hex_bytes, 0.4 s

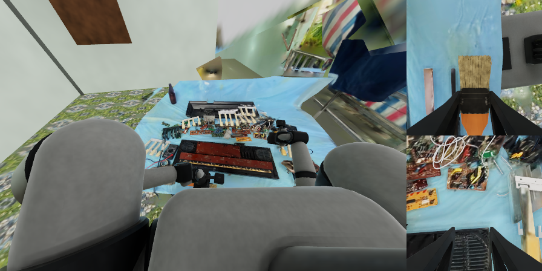R 438 545 489, 13 75 65, 98 0 -20, 39. L 20 611 218, 35 94 -5, -14 0 -99, 34. Base. Camera 662, 0 72 69, 100 0 0

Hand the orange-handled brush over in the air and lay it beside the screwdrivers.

7908268807F37E98068F87BA8558D97E57DB7FCFFF800800800
